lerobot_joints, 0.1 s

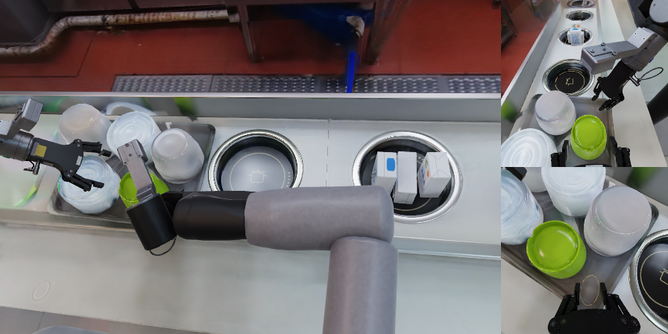R joints 96 6 -99 -95 145 21 -64, 422 151 183, 46 27 -85, 50 -87 0, 31. L joints -130 58 148 -71 -74 -9 -80, 455 283 277, 5 -73 -68, -100 -6 -1, 69. Camera 103 -189 961, 46 19 -87, 10 -98 -16
{"right_j1.pos": 96.1, "right_j2.pos": 6.0, "right_j3.pos": -99.2, "right_j4.pos": -94.9, "right_j5.pos": 145.3, "right_j6.pos": 20.7, "right_j7.pos": -64.4, "right_grip.pos": 44, "left_j1.pos": -130.4, "left_j2.pos": 58.2, "left_j3.pos": 148.4, "left_j4.pos": -71.4, "left_j5.pos": -74.1, "left_j6.pos": -8.5, "left_j7.pos": -79.6, "left_grip.pos": 99}

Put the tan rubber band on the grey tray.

{"right_j1.pos": 95.7, "right_j2.pos": 6.0, "right_j3.pos": -99.8, "right_j4.pos": -95.0, "right_j5.pos": 144.6, "right_j6.pos": 20.4, "right_j7.pos": -63.9, "right_grip.pos": 35, "left_j1.pos": -130.4, "left_j2.pos": 58.2, "left_j3.pos": 148.4, "left_j4.pos": -71.4, "left_j5.pos": -74.1, "left_j6.pos": -8.5, "left_j7.pos": -79.6, "left_grip.pos": 100}
